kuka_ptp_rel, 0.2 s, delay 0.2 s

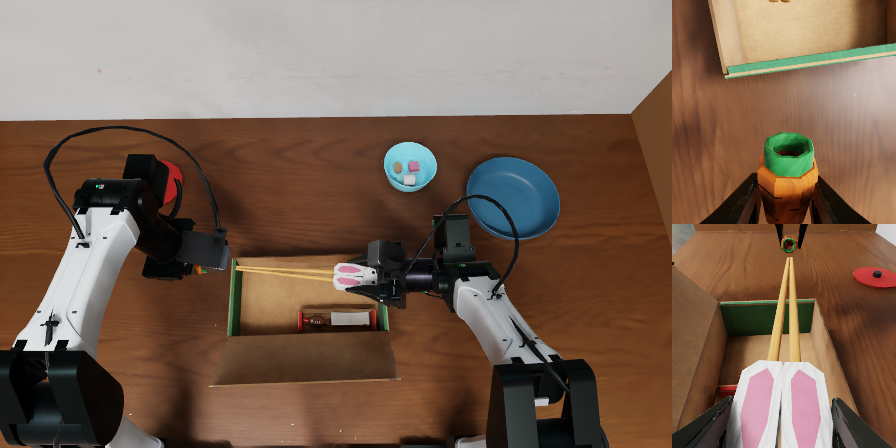R joints 4 95 51 -21 -70 -63, 310 -76 150, 10 94 -31, 99 -10 1, 45. L joints -2 106 91 -77 11 95, 338 212 144, -2 -18 -98, -99 12 0, 23. Camera 78 -32 896, 41 -2 -91, -2 -100 1

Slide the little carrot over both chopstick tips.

R: PTP_REL {A1 0.03, A2 0.77, A3 0.43, A4 -0.84, A5 -0.44, A6 -0.25}
R: GRIP(35.0)
L: PTP_REL {A1 -0.77, A2 -0.11, A3 -0.12, A4 0.29, A5 0.25, A6 -0.53}
L: GRIP(0.0)
